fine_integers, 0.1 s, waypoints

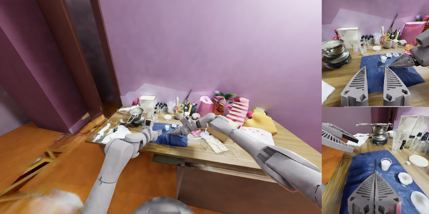R 620 -67 24, 28 72 -63, 93 -37 -1, 0. L 573 59 103, 81 -26 -54, -30 -95 0, 67. Base. Camera 43 24 615, 87 0 -50, 0 -100 0
62006,-6681,2442,-20442,-13845,-9605,0,57345,5866,10327,25984,-3953,14283,6733,0,0,0

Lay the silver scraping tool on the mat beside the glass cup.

61948,-6648,2229,-20390,-14049,-9539,0,57371,5908,10335,26005,-3923,14246,6780,-2,-2,-7
